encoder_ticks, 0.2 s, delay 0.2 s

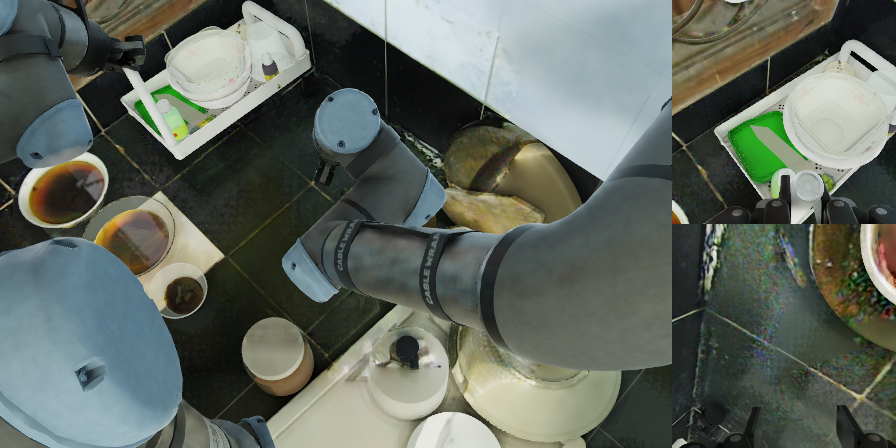R joints -40 -120 -105 -17 74 -206, 606 97 86, 50 16 -85, -84 35 -42, 55. L joints -62 -92 -111 -36 73 14, 625 392 277, 57 -3 -82, 11 -99 11, 19. Camera 11 -6 887, 49 10 -87, 5 -100 -9
1594,683,853,1850,2885,-296,55,1337,998,783,1641,2881,2212,19

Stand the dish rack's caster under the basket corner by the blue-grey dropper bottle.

1759,900,644,1691,2766,-553,55,1337,998,783,1641,2882,2212,0
